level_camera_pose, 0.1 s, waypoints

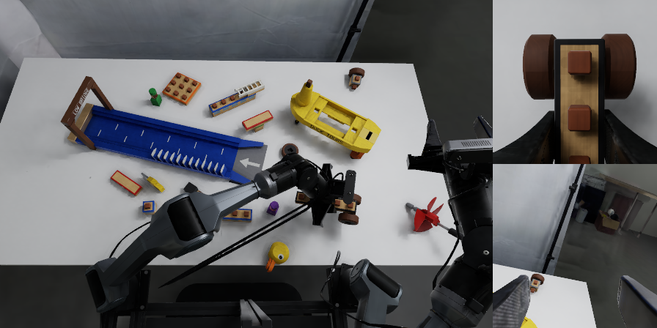R 373 446 259, 15 16 98, 94 -32 -9, 65. L 249 772 207, 56 82 -11, -25 5 -97, 31. Camera 851, 2 92 38, 100 -2 0
R593611315515516598594468491065 L562693302556582489475505403031

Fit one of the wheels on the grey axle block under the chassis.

R593610314515515598594468490065 L562696302557581486476501403000
